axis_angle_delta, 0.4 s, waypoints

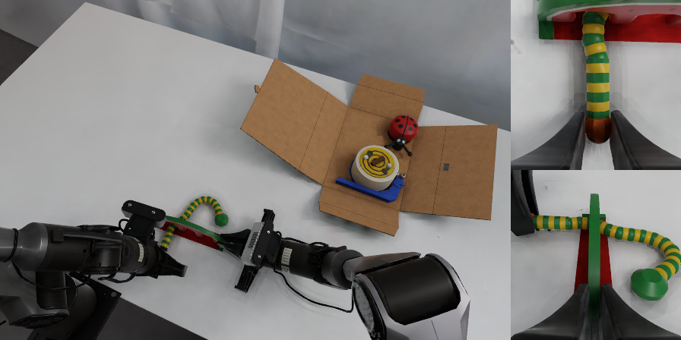R 220 103 21, -6 94 -35, 100 7 1, 8. L 134 209 21, 24 -1 -97, 9 -100 3, 18. Camera 26 -50 732, 45 20 -87, 41 -91 0

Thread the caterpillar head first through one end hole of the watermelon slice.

right position: 0.0 0.0 0.0; rotation: -0.67 -0.49 -0.56 0.1; gripper: 0.0
left position: -0.6 0.1 0.1; rotation: 0.91 -0.18 -0.37 1.0; gripper: 0.5
